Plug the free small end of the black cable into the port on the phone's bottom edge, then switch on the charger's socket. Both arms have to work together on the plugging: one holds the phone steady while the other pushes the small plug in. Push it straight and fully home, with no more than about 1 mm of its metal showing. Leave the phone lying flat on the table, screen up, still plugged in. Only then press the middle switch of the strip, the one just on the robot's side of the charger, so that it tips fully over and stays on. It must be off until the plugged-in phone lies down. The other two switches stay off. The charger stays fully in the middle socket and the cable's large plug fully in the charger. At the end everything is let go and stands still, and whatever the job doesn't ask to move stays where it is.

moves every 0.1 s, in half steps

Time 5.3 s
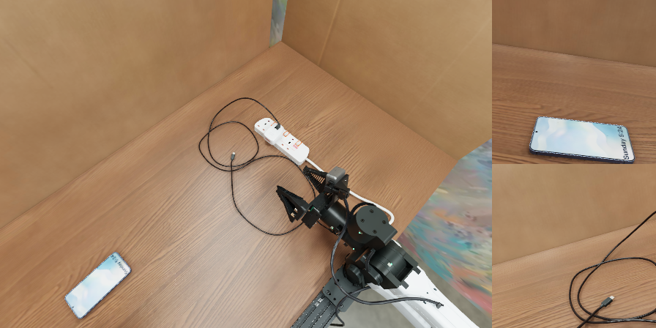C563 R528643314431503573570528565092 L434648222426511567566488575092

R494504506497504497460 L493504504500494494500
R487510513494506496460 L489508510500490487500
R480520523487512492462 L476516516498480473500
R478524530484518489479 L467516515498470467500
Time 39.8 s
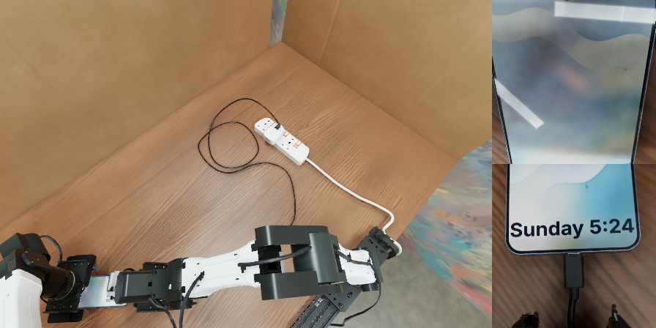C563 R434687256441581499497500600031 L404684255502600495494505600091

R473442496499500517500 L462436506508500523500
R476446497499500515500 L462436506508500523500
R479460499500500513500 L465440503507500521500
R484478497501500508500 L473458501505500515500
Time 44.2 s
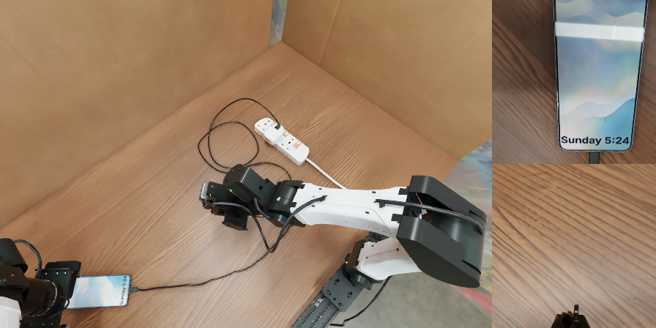C563 R481669304432573511514498599000 L406663249492600498494501600091

R564514529494500496500 L504498501
R563514524494498496500
R569516526492496496500
R580514539492500496500
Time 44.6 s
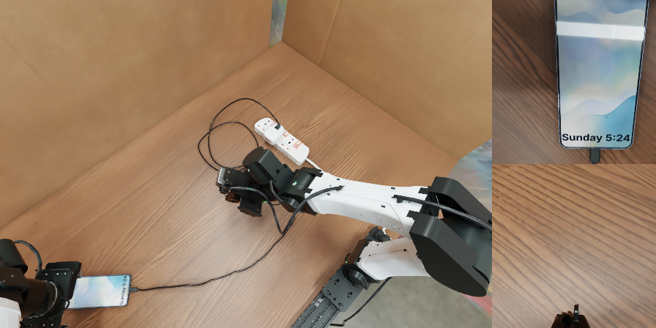C563 R490668312433573513517498599000 L407663249493600498494501600091

R560514522495498497500
R559512519495496497500
R566514522493496498500
R578512538493500498500
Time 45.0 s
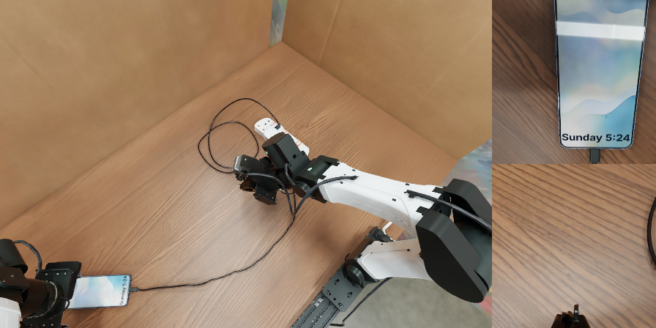C563 R500668320434574514520498598000 L407663249493600498494501600091

R554508522494496500500
R549502522495496504500
R550494530496496506500
R561492545
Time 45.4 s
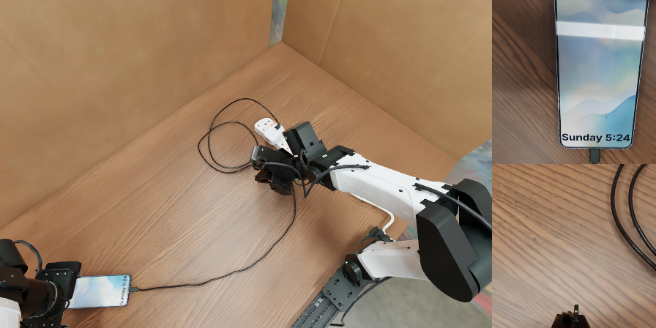C563 R510668327434574515522500598000 L407663249493600498494501600091

R542494530497496505500
R542498530497496505500
R549502532495496504500
R561500545495500504500
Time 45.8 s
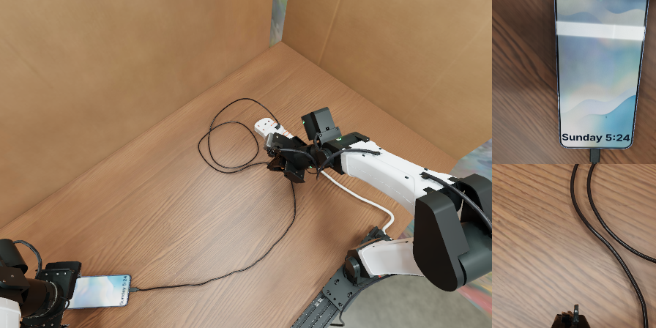C563 R519666334434573517524499597000 L407663249493600498494501600091

R542502530495498504500
R540502531496496506500
R544504538494496506500
R557504551496500506500
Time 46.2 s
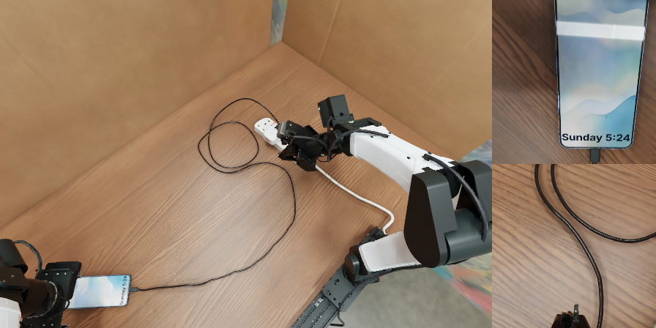C563 R527665343434573518525499597000 L407663249493600498494501600091

R538504534496498506500
R535506535496498506500
R535508543494498506500
R547512558494500506500
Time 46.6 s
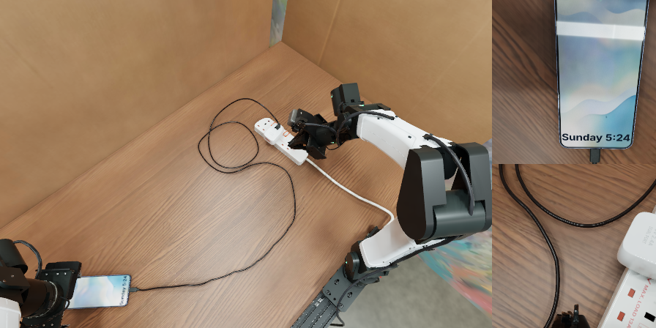C563 R534665352435573519526499596000 L407663249493600498494501600091

R534512539496498506500
R530514539496498506500
R528514541494498506500
R530516547494500506500
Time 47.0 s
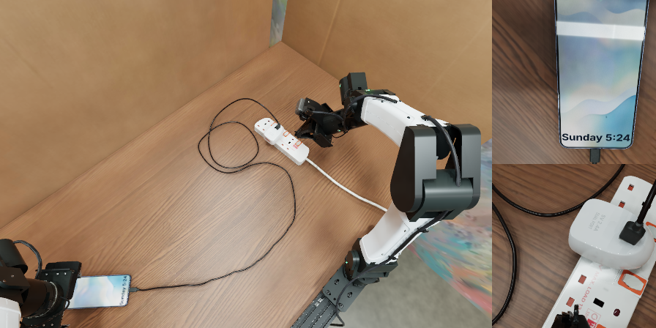C563 R539665361435573520526498596000 L407663249493600498494501600091

R528516539494502506500
R521514525494500506500
R516514518492500507500
R515516514490500508500
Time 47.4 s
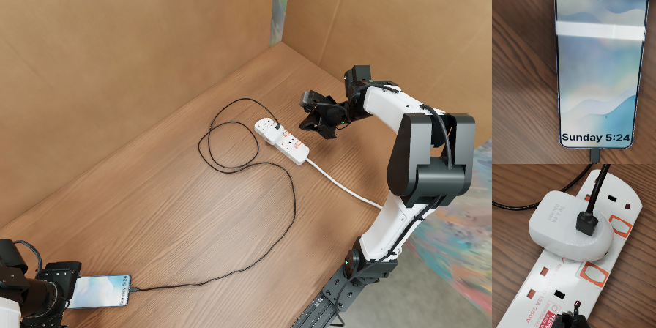C563 R542665367435573520526496596000 L407663249493600498494501600091

R514516510490502508500
R513516508490502508500
R513516506490502508500
R511516507492502507500
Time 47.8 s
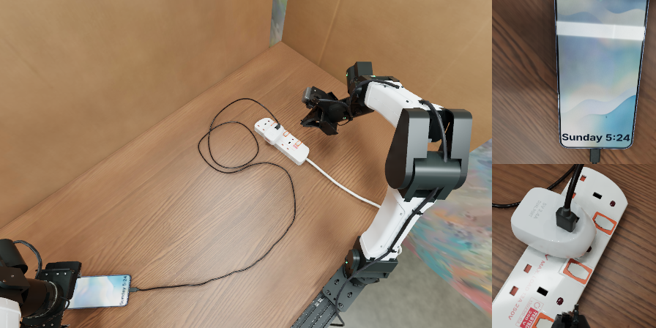C563 R544666371435573521526496596000 L407663249493600498494501600091

R512518504490502508500
R511516501490502508500
R508516497490502508500
R506516494490502508500
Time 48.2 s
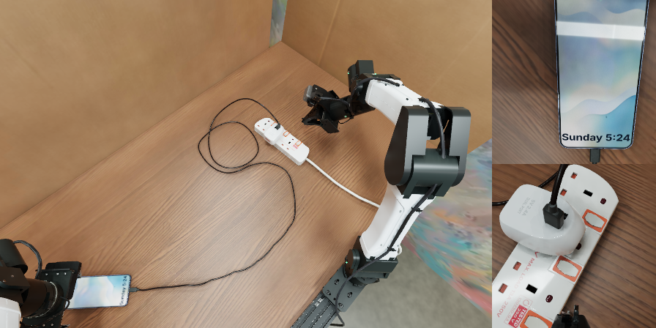C563 R545666372435573521526496596000 L407663249493600498494501600091

R504516492490502508500
R503516491490502508500
R503516491490502508500
R504516488488502508500
R503514491490502508500
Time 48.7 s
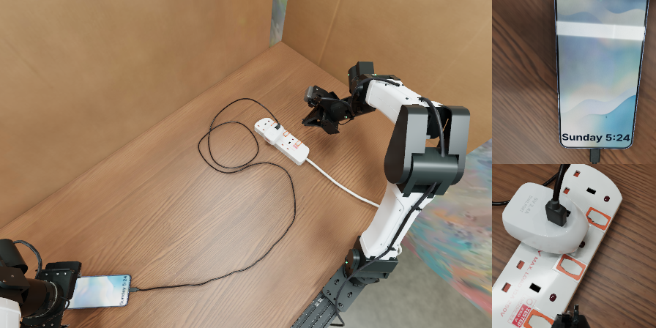C563 R545667372434572519527499596000 L407663249493600498494501600091

R503508495495500504500
R499502496
hold
hold
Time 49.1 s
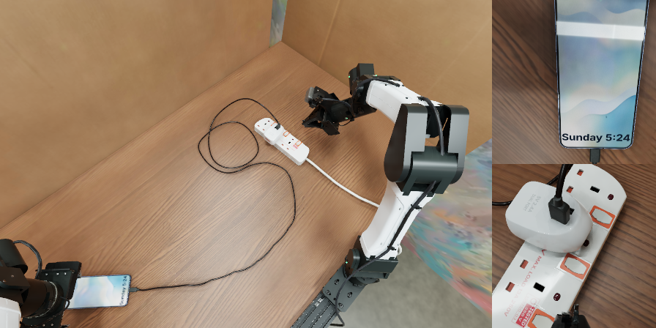C563 R545667371432571518527501596000 L407663249493600498494501600091

hold
R487520498
R476536497500496500500
R472548492
R474542485492496501500
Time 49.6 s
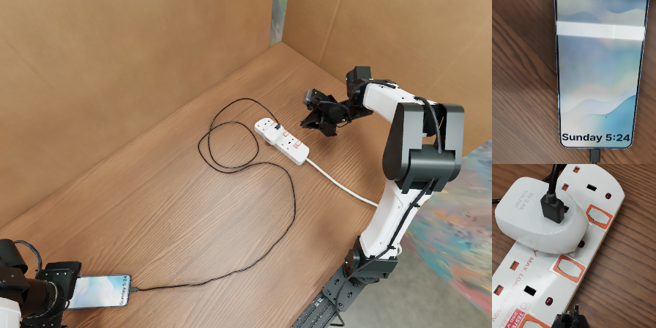C563 R544671372432571519526499597000 L407663249493600498494501600091

R472536484492498501500
R473530490
R473532488496498499500
R477532487493498498500
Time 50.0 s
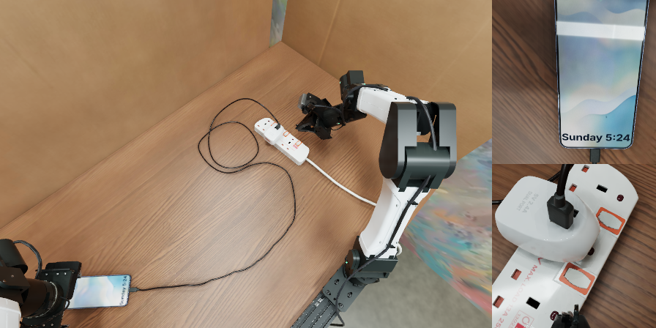C563 R541674372432571518525500597000 L407663249493600498494501600091

R479530486493498498500
R482528489
R482528489
R481528487
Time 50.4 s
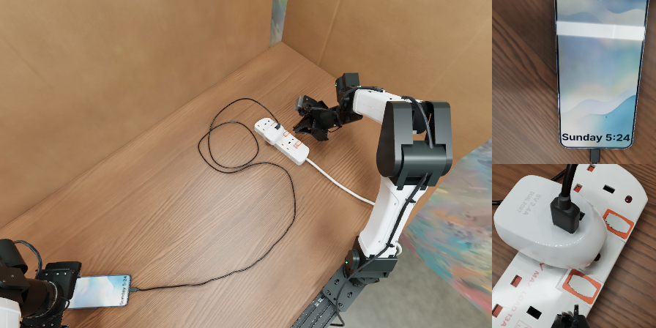C563 R539677372431571517524500597000 L407663249493600498494501600091

R485524486
R487520487
R491516490
R492516490
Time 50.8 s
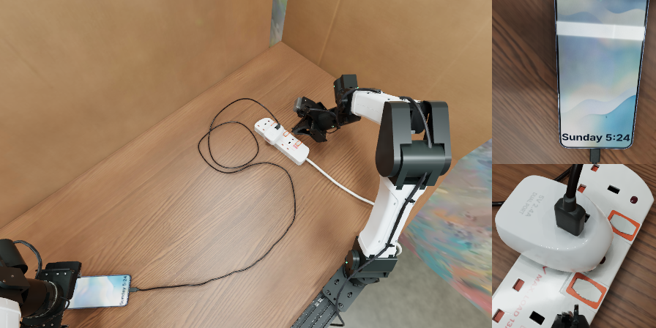C563 R539678371431571516524500597000 L407663249493600498494501600091

R491516490
R492516490
R493514492
R499510496
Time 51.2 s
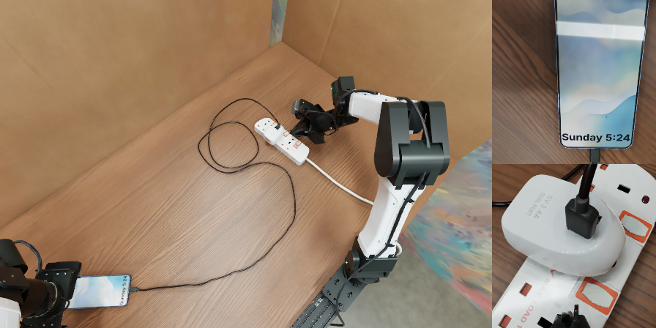C563 R537679370431571515524502597000 L407663249493600498494501600091

R502506499
hold
hold
hold
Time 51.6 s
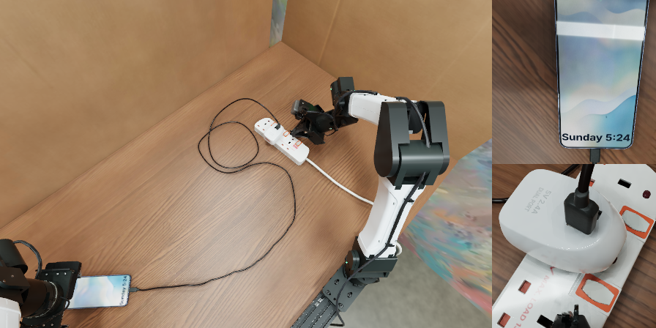C563 R538680370432572515524502597000 L407663249493600498494501600091

hold
R491508505501498502500
R483516512
R478520509
R478516509
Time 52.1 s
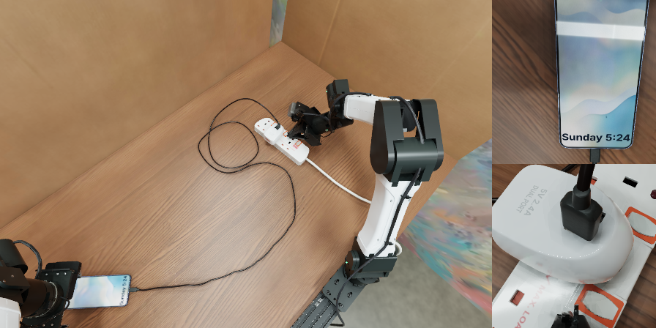C563 R535683371432572514523502597000 L407663249493600498494501600091

R486504509
R488504508
R488504508
R491504505
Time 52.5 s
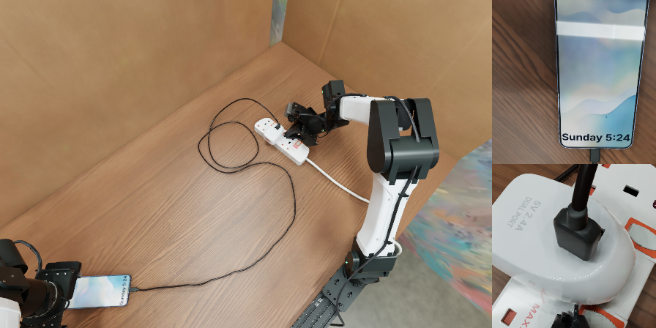C563 R533685372432571515523502597000 L407663249493600498494501600091

R491504505
R493506504
R493510504
R492516503
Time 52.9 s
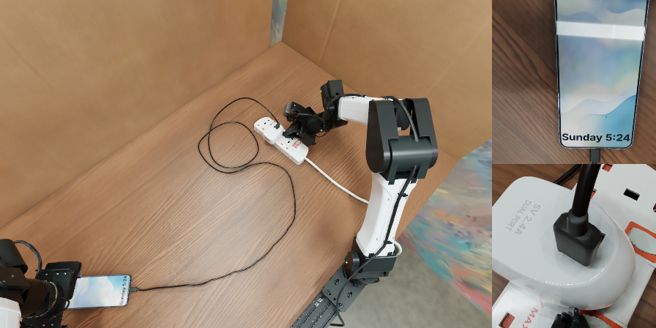C563 R532685373431571516523501597000 L407663249493600498494501600091

R496516499
R497516497
R496516495
R496516495
R496516495
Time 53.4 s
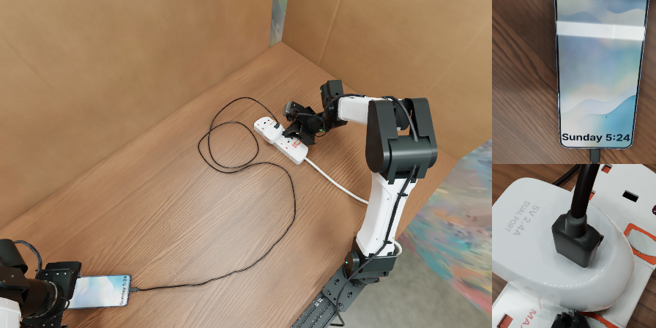C563 R532685373431571516524501597000 L407663249493600498494501600091

R498516494
R498516494
R500516494
R500516494
R500516494
R500516494
R500516494
R500516494
R514492491
R525466487
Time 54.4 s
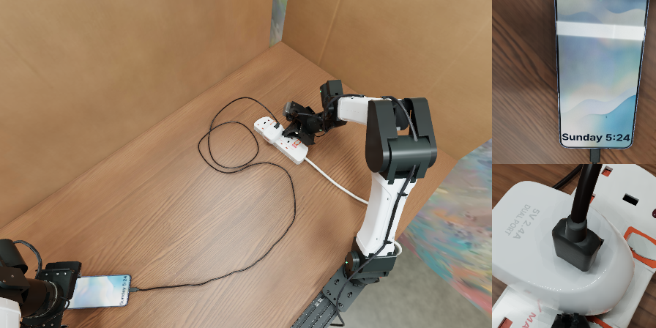C563 R532685372431571515523503597000 L407663249493600498494501600091

R546446487
R564424496508498497500
R557426513516500497500
R537426530525498500500
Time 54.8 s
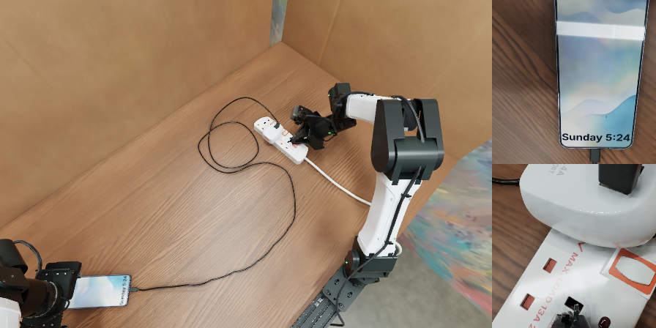C563 R538684367432573508524511597000 L407663249493600498494501600091

R515430533526498502500
R509434527521498501500
R511436526520500502500
R511436526520500502500
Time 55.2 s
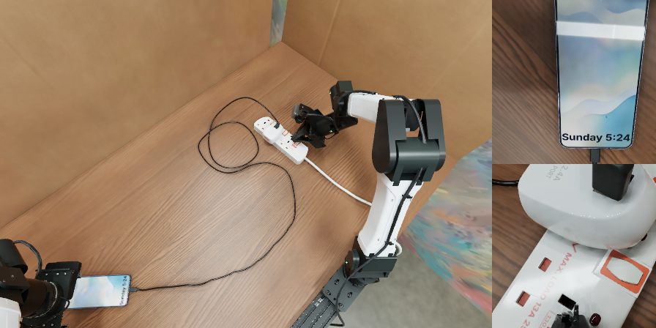C563 R539682368433573510523508597000 L407663249493600498494501600091

R510442524520500502500
R507462515511500503500
R501486504
hold
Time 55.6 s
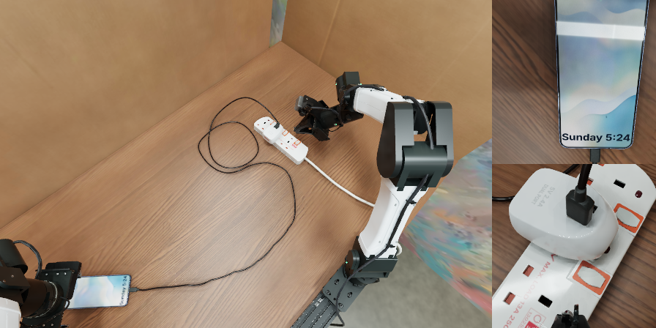C563 R540676371433572515523500597000 L407663249493600498494501600091

hold
hold
hold
hold
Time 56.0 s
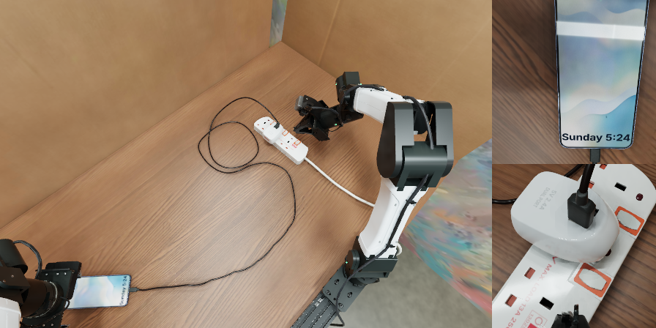C563 R540675371432572515522501597000 L407663249493600498494501600091

R499504498
R500504500
R502504499
R502504499
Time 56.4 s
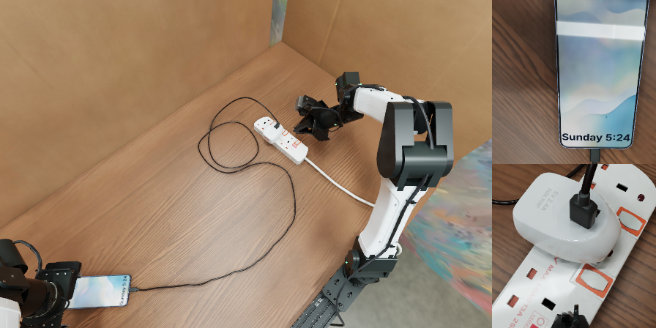C563 R540675370432572515522501597000 L407663249493600498494501600091

R500504500
R500504500
hold
R518482496500502500540
R534460493500502500540
R547438495504504499540
R549418501511502501540
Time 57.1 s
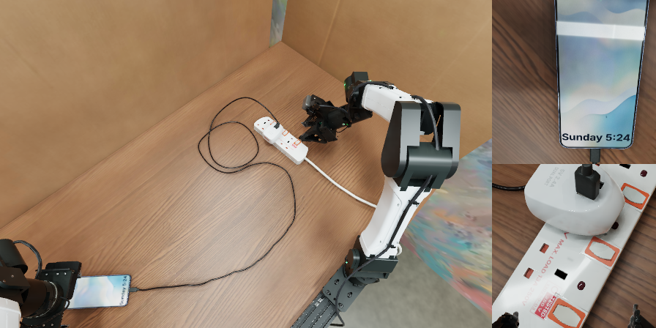C563 R546672368432572512525508596060 L407663249493600498494501600091

R531430505515498499540
R513450508516496499522
R499474504513496500507
R496482499508498499500
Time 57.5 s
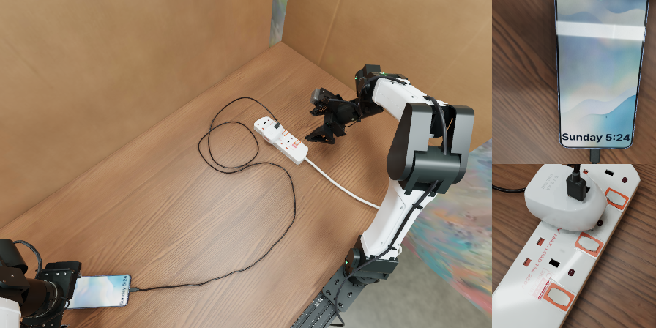C563 R549667369432572515525504597091 L407663249493600498494501600091

R496482499506498500500
R497484497
R497486499
R497490499
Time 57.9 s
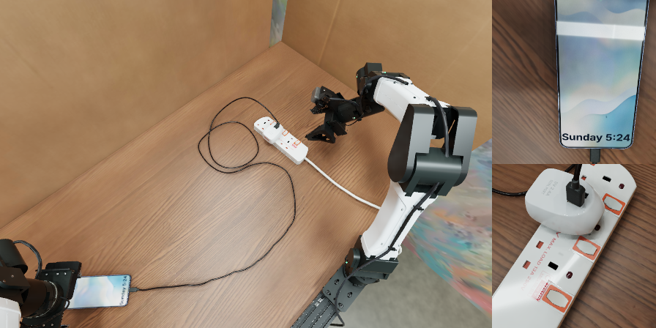C563 R549665369432572516525502597091 L407663249493600498494501600091

R497496499
hold
R497502499
hold
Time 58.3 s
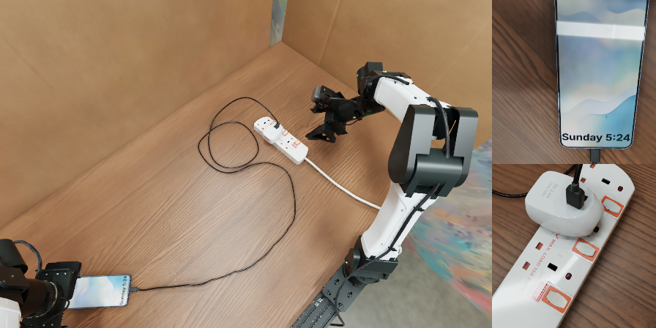C563 R549664369432571517525501597091 L407663249493600498494501600091

hold
hold
hold
hold
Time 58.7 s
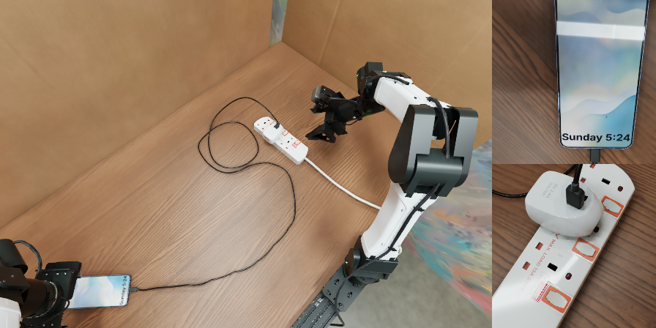C563 R549664369432571517525501597091 L407663249493600498494501600091

hold
hold
hold
hold
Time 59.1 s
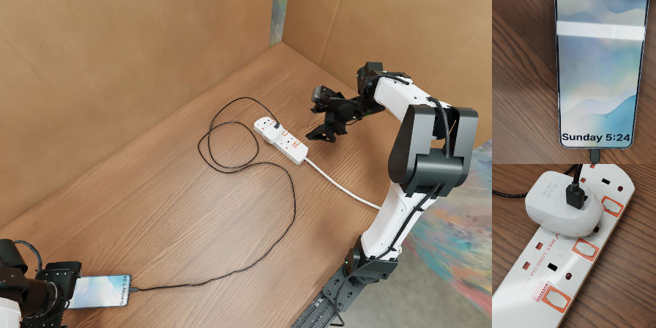C563 R549664369432571517525501597091 L407663249493600498494501600091

hold
hold
hold
